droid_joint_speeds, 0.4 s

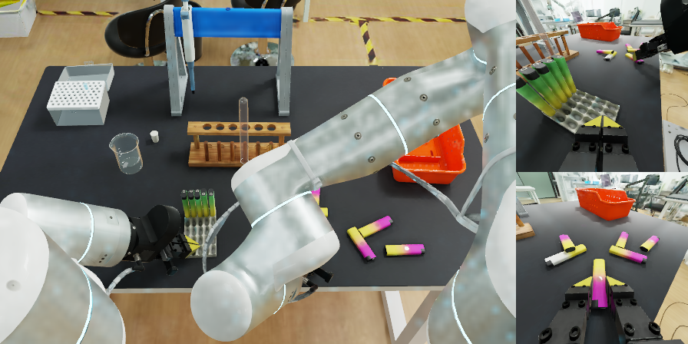R joints -89 19 -32 126 -133 -20 -119, 545 -117 17, 59 -48 -65, -63 -78 0, 21. L joints 80 76 68 117 61 96 -11, 550 138 20, 31 -64 -71, -90 -43 -1, 0. Camera 66 24 859, 63 -2 -78, -2 -100 1

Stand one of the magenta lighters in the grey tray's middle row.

[0.00, 0.21, 0.23, 0.19, -0.01, -0.18, -0.17, 0.86, 0.00, 0.00, 0.00, 0.00, 0.00, 0.00, 0.00, 1.00]
